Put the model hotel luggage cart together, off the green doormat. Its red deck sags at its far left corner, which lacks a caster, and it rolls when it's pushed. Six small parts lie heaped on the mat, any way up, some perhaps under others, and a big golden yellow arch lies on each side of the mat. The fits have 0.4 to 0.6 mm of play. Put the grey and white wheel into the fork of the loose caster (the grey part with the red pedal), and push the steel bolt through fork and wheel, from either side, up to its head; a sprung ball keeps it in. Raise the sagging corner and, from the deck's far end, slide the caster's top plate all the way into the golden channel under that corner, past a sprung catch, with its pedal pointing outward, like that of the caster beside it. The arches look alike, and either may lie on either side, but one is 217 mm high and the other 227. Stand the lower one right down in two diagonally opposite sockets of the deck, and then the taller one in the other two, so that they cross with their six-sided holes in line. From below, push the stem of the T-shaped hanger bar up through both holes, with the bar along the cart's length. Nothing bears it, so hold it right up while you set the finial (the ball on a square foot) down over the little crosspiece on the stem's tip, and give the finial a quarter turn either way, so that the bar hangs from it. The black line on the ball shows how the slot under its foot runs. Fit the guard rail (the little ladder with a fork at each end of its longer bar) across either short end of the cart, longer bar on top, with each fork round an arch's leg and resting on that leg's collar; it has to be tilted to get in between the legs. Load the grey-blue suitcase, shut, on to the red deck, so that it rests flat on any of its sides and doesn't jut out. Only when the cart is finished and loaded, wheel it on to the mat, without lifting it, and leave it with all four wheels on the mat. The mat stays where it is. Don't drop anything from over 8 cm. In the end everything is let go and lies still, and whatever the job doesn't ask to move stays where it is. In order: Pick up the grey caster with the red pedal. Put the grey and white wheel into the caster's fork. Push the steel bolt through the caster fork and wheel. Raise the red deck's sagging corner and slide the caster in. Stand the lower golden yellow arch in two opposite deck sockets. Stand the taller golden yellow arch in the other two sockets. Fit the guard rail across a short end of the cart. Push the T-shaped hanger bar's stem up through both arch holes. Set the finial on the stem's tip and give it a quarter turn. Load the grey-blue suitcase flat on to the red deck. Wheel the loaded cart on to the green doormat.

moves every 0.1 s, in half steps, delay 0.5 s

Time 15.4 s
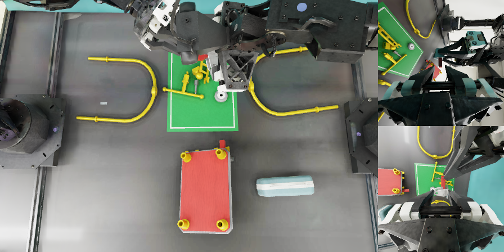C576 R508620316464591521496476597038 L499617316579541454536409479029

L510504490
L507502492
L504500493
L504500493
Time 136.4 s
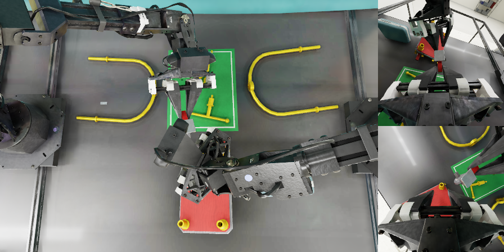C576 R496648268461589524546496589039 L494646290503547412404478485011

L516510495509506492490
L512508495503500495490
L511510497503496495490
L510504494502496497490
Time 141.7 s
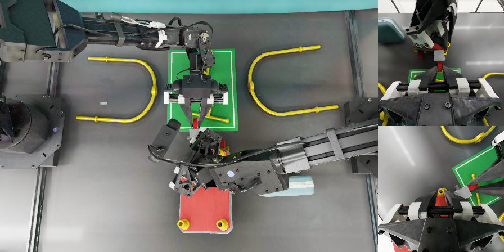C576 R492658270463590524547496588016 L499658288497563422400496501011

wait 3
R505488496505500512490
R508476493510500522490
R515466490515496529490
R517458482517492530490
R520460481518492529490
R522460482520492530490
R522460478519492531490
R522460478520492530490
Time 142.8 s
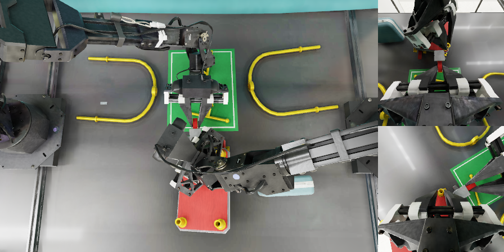C576 R492656271455584529551497586016 L499658288497563422400496501011

R516468484516492521490
R510478490510494510490
R506484497505496503490
R505488498
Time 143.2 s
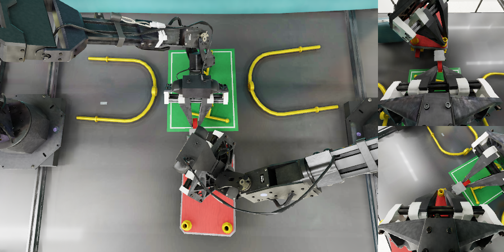C576 R495652269442573536551498586016 L499658288497563422400496501011

R505488498
R505488498
R504490500
R504494498
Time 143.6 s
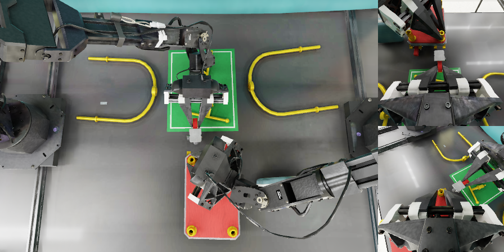C576 R496649267434565538549498587016 L499658288497563422400496501011

R499496497
R499496497
R498496499
hold
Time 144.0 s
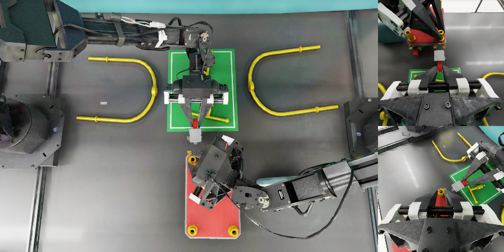C576 R497648267434564539549498587016 L499658288497563422400496501011

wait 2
L501502494503502499490
L500506488
L502504485
L501504482503502502490
L501504482
L499506481503504502490
L501504487
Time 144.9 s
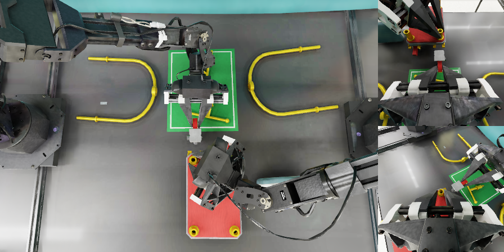C576 R497648267434564539548497588016 L499658288497564423400496501011

L499502493
hold
hold
hold
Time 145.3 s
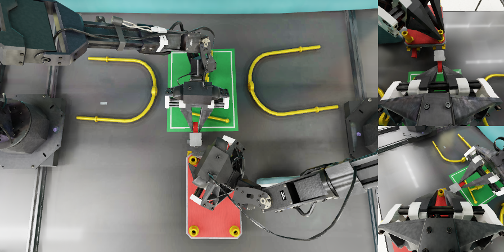C576 R497648267434564539548497588016 L500659285495565424400496503011

L501502494
L503502490
L502504488
L501506487
L498508487
L498508487
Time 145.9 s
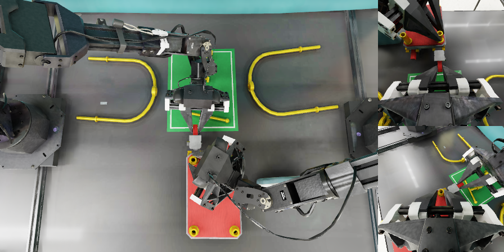C576 R497648267434564539548497588016 L500659285494565425400496503011

L500504488
L500502484
L500500484
L500500484
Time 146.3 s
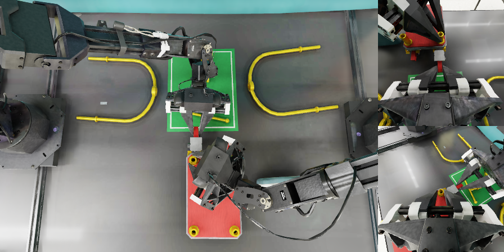C576 R497648267434564539548497588016 L500660283494566425400496504011

L500498488
L500498491
L500498491
L500498491
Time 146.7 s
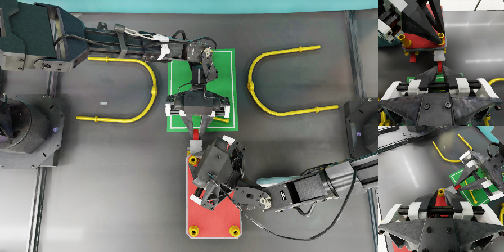C576 R497648267434564539548497588016 L500660281494566425400496504011

L500498491
L500500491
L501498494
L502498497
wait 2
L501498494
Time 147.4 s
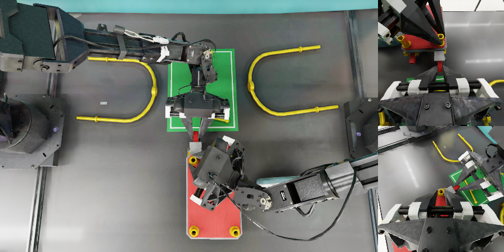C576 R497648267433564539548497588016 L500660280494566425400495503011

L501500487497498501490
L500500479
L500500475
L503498483
L502500485498500499490
L500500484
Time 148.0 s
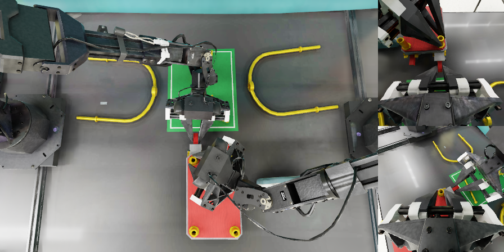C576 R497648267433564538548497588016 L500660279494565424400495503011

L501500482497500498490
L501498478
L502500476
L501500478498502499490
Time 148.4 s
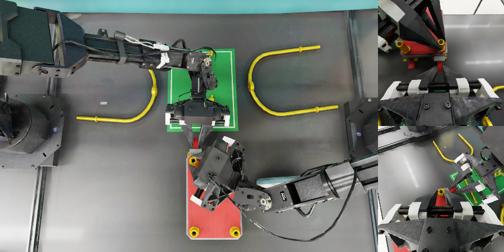C576 R497648266433564538548497588016 L500661276495565424400495503011

L502500485
L500500491
L501498494
L502498497
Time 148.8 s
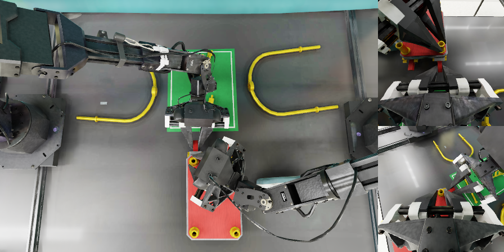C576 R497648266433564538548497588016 L500661274495564423400495502011

L502498497
L502498497
hold
hold
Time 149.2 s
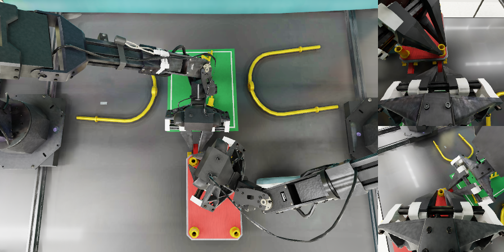C576 R497648266433564538548497588016 L500661272495563423400495503011

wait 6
R500506500 L500506500
R502514501 L500512500
R500512500 L500512500
R502512501 L500512500
R502514501 L500512500
R502514501 L500512500
R502514501 L500512500
R502512501 L502512501
R502512501 L502512501
